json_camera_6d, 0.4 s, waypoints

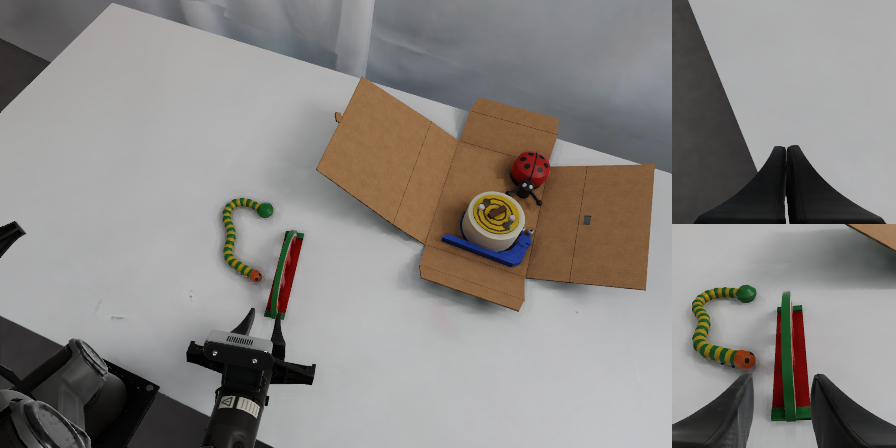R -101 135 679, 10 -62 78, 98 20 3, 30. L -489 51 644, -44 3 90, 74 -55 38, 0. Camera 732, 0 -49 -87
{"right": {"position": [-0.101, 0.135, 0.679], "rotation": [0.172, -0.762, -0.624, 0.980, 0.198, 0.029], "gripper": 0.030}, "left": {"position": [-0.489, 0.051, 0.644], "rotation": [-0.510, -0.832, -0.218, 0.741, -0.554, 0.379], "gripper": 0.000}}

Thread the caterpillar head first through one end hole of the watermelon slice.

{"right": {"position": [-0.101, 0.146, 0.682], "rotation": [0.137, -0.760, -0.636, 0.982, 0.190, -0.016], "gripper": 0.030}, "left": {"position": [-0.502, 0.064, 0.629], "rotation": [-0.584, -0.744, -0.325, 0.631, -0.668, 0.395], "gripper": 0.000}}
